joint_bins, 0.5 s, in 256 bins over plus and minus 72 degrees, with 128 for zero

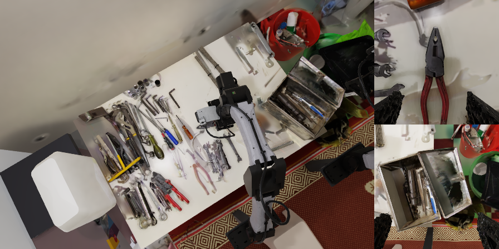R joints -13 78 98 -85 -6 -12, 274 -272 306, 44 1 -90, 0 -100 -1, 94. L joints -18 131 116 -77 -12 -93, 430 130 83, 4 21 -98, 97 -26 -1, 69. Camera 316 335 1032, 16 -10 -98, -53 -85 0

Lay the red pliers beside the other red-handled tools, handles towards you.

128 128 128 128 128 128 255 129 129 115 150 127 127 187
